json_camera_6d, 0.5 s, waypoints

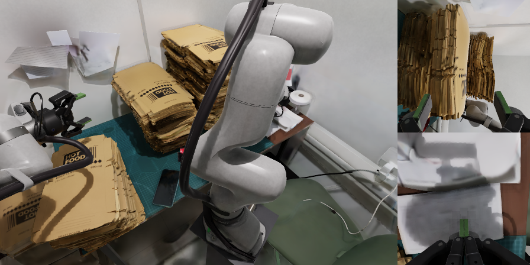R 337 -70 1101, 17 60 78, 54 60 -58, 0. L -388 -90 748, 47 -48 75, 9 -81 -58, 91. Camera 795, 0 -69 -72
{"right": {"position": [0.337, -0.070, 1.101], "rotation": [0.821, -0.527, 0.219, 0.543, 0.605, -0.583], "gripper": 0.000}, "left": {"position": [-0.388, -0.090, 0.748], "rotation": [-0.880, -0.339, 0.332, 0.094, -0.810, -0.578], "gripper": 0.091}}

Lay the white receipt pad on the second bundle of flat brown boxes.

{"right": {"position": [0.343, -0.062, 1.124], "rotation": [0.822, -0.526, 0.219, 0.542, 0.603, -0.585], "gripper": 0.000}, "left": {"position": [-0.388, -0.090, 0.748], "rotation": [-0.880, -0.340, 0.332, 0.095, -0.810, -0.578], "gripper": 0.091}}
